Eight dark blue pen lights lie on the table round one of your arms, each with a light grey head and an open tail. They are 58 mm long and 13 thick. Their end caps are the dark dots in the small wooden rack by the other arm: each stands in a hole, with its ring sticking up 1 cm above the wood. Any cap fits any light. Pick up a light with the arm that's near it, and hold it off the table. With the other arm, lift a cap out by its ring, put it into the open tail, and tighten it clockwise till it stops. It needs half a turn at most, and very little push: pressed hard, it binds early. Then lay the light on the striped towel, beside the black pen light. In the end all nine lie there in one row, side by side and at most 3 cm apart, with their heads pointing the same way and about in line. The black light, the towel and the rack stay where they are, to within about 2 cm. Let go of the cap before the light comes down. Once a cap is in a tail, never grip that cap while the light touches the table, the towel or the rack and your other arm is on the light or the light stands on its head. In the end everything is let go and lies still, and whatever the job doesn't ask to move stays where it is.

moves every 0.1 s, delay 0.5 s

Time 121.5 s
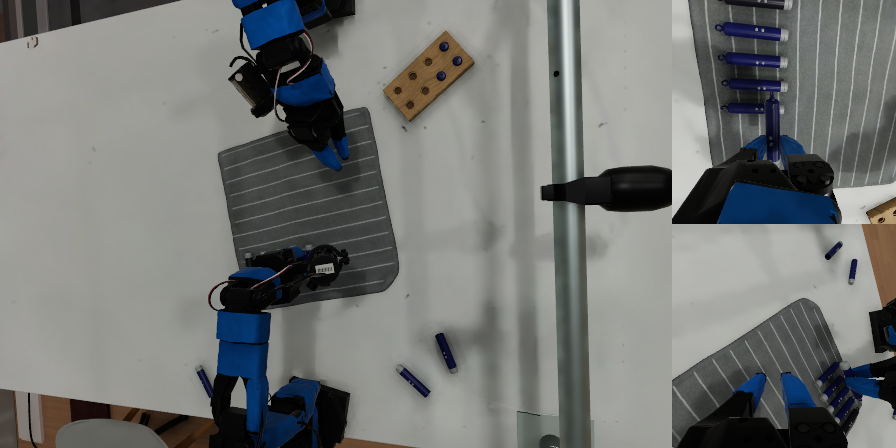C610 R454644254519574435525560576014 L436653224499599515535514407011

R513505514505485507500 L501505496496450493490
R513505514505485507500 L498511492495467496490
R513505515505484507500 L495517486494485498490
R511505514504486507500 L498524485490492499490
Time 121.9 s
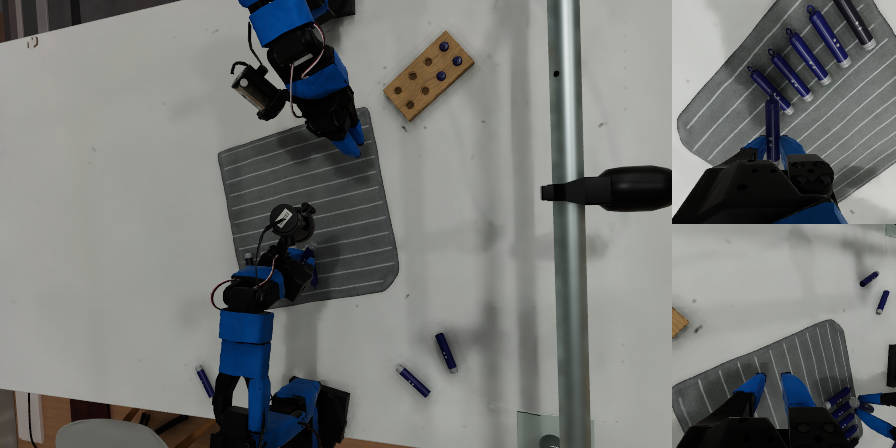C610 R460645259523580444503557582014 L436653224500599516591507459011

R509504512504488506500 L502524488489496500490
R507504510504490505500 L503523490489498500490
R505503507502494503500 L502515492492499500490
R506503508503492504500 L502512493495500500490
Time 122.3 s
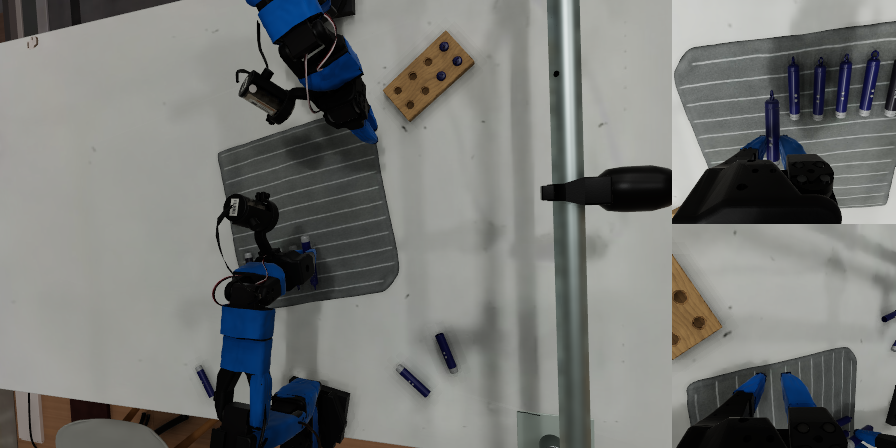C610 R465647264525585453481552583014 L436654223500599515599498515011

R507504511504489505500 L502511495497500500490
R507503510503490504500 L502511494495500500490
R504502507502494503500 L502509493495500500490
R503503507503494503500 L501508494496500500490
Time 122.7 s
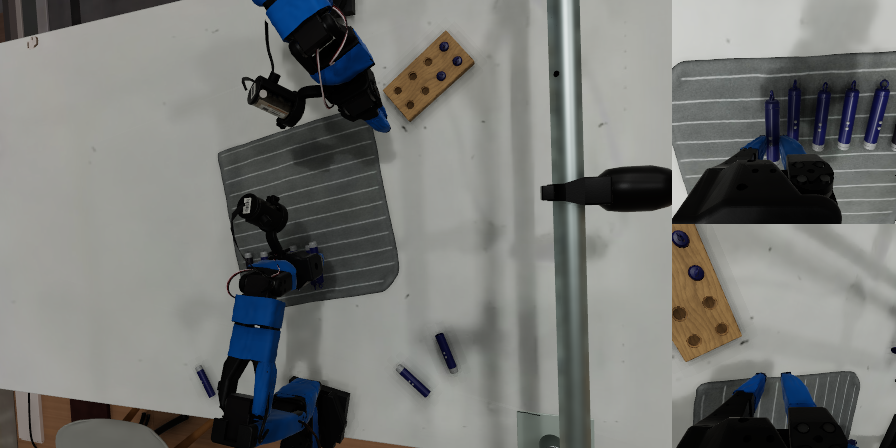C610 R468648267526587459466548581014 L436662221500600505598499521011

R504503508503493504500 L501508494496500500490
R505503509503492504500 L501510493496500500490
R505503509503492504500 L501510493496500500490
R504503508502494503500 L501508492495500500490
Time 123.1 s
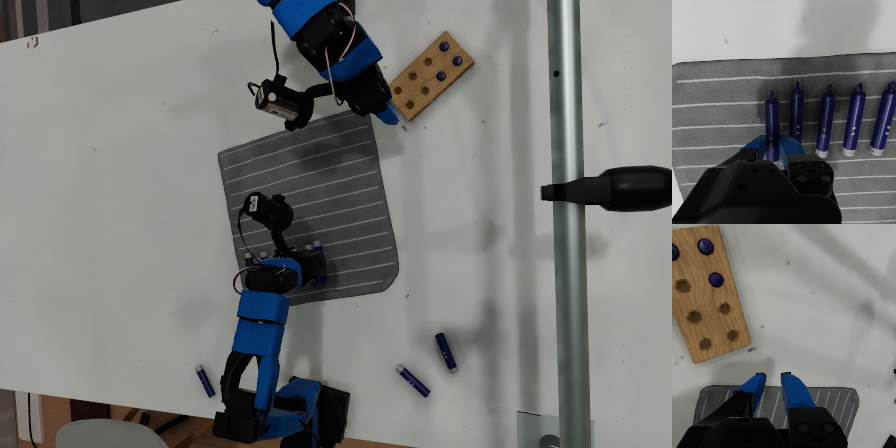C610 R470649270526589464455545578014 L437664221500600505598499520011

R502501505501496502500 L501506493495500500490
R500502504502498502500 L501505493496500500490
R500501504 L501505493496500500490
R500501503 L501505494496500500490
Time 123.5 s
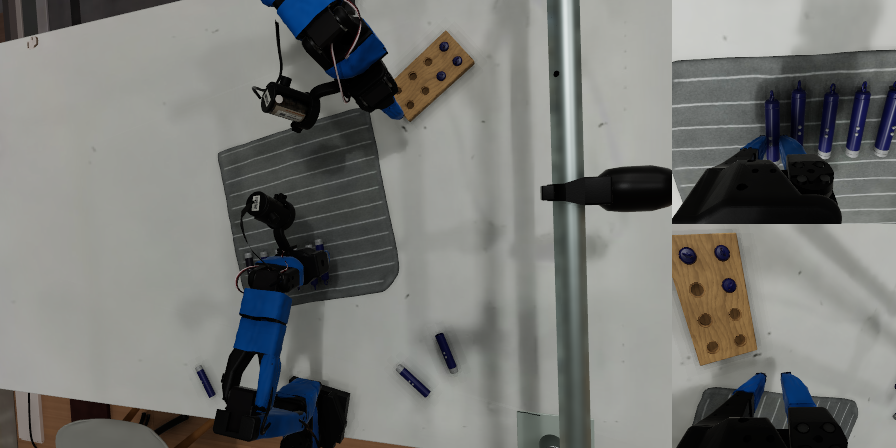C610 R472649272526591467448541575014 L437665222500600506598499520011

R500501503 L501504494496500500490
R500501502 L500503495
L500502496
L500502498
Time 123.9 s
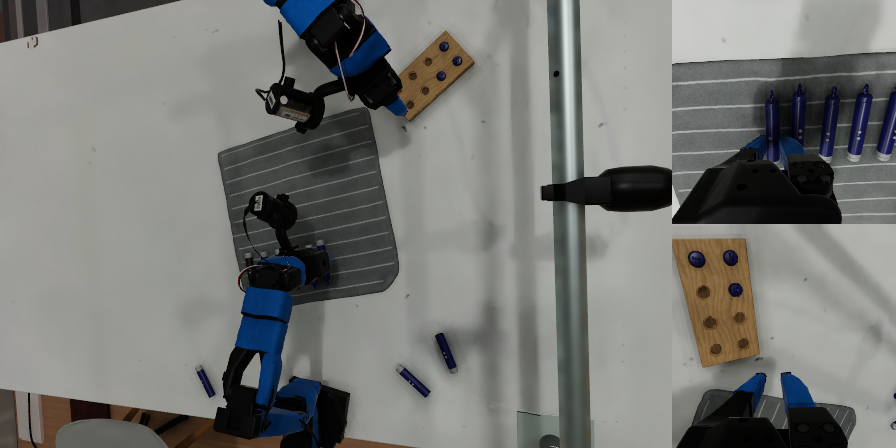C610 R472650273525592469445540573014 L437666221500600505598499520011

hold
hold
hold
R502501503501496501500 L506494501500503500514
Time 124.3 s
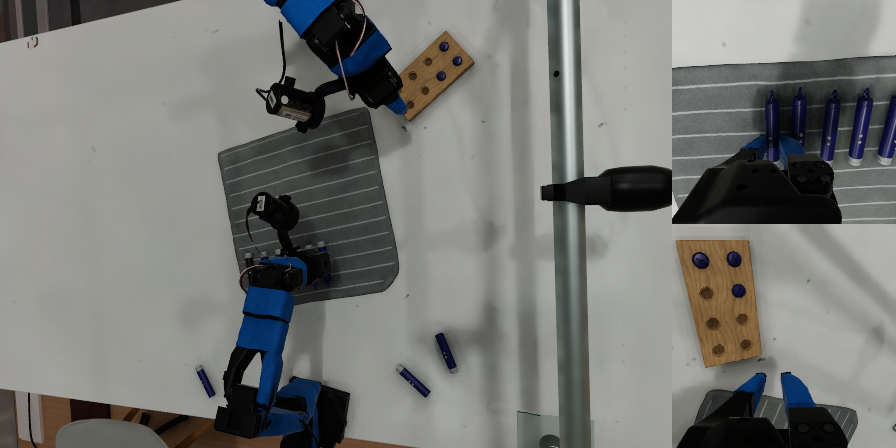C610 R473650273525592470444539573014 L437667220500600504598499520011

R504502506501492503500 L513488503501506500513
R506502507501491503500 L509484504502510500510
R506502507502492503500 L502482504502512500500
R505502507502492503500 L500482503502511500500
R505502507501491503500 L499482502502510500500
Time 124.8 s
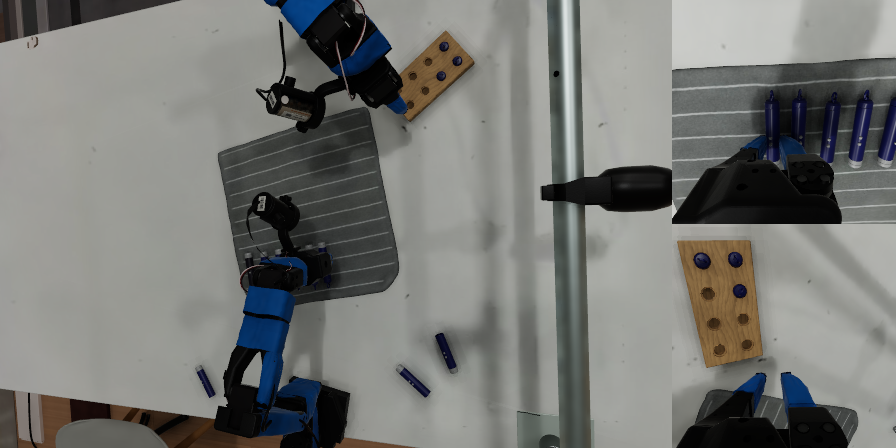C610 R473650274525592471443538572014 L438667220500600502598500519012

R505502507501491503500 L500488502502529500500
R505501507501492503500 L500495502502548500500
R505501507501492503500 L499498502501551500500
R504502507501491503500 L499499500501550501500
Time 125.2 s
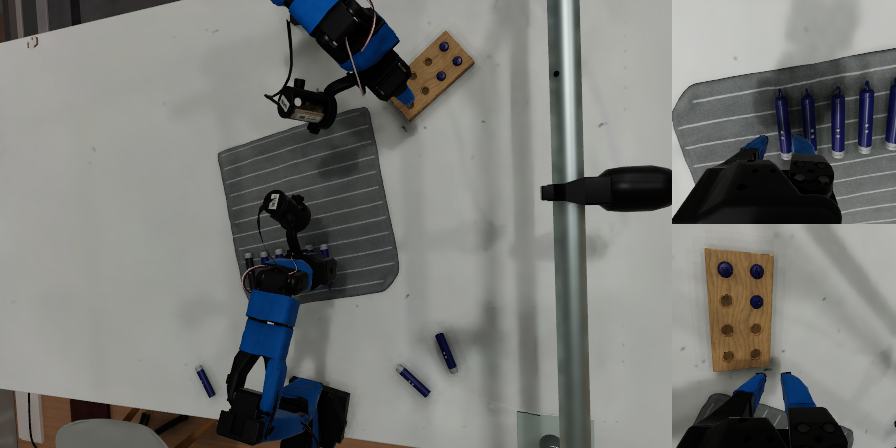C610 R474651277523594476432533565014 L441662220500600501600500506023

R504502507501491503500 L499498500501550501500
R504502507502492503500 L499498501501550501500
R504501507501492503500 L499498502501549500500
R504501507501491503500 L498498501501549500500
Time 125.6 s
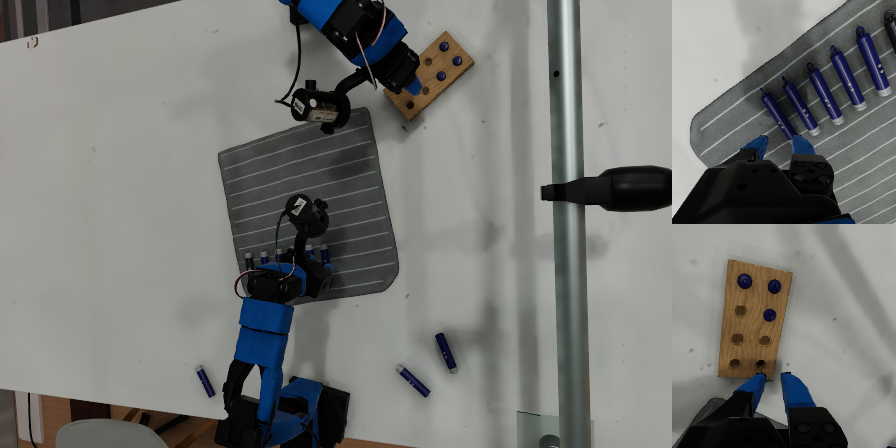C610 R476652280521596480423528557014 L441659220500600502590501455023

R504502507501491503500 L512498499501535500500
R504502507501491503500 L527497497501520500500
R504502507501491503500 L534495495501518500500
R504502507501492503500 L532495494501518500500
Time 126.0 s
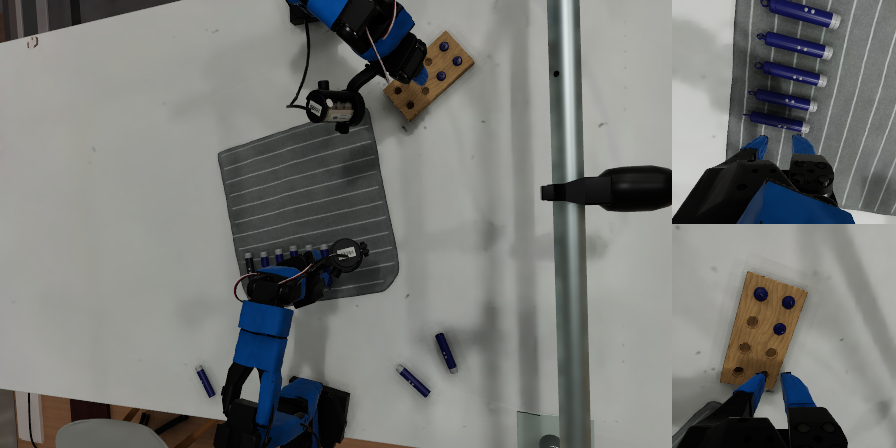C610 R477653283518597484416524548014 L441659220500600501540501408023

R503502507501492503500 L530496489500518500500
R503501507501491503500 L528497485500518500500
R503501508501491503500 L527497484500518500500
R504502507501491503500 L527497483500518500500
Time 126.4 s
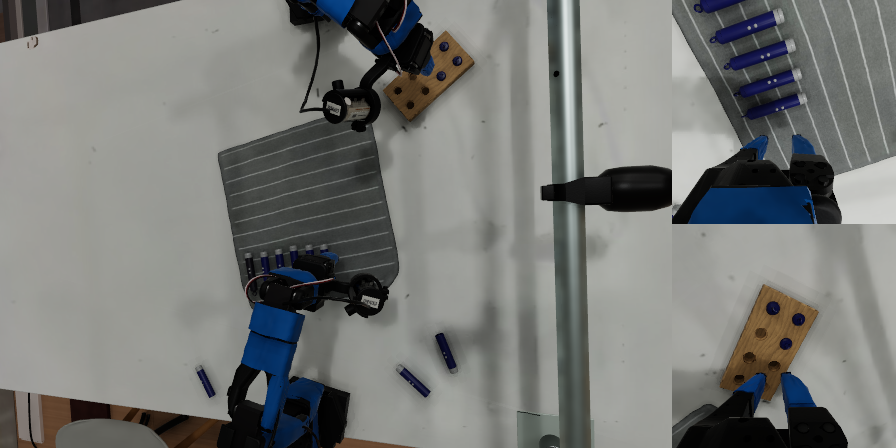C610 R479654286515598489408518535014 L448659219500600501484501401023

R503502507501491503500 L527498483500519500500
R503502507501491503500 L527499483500519500500
R503502508501491503500 L526499482500518500500
R502502508501491503500 L526498481500519500500
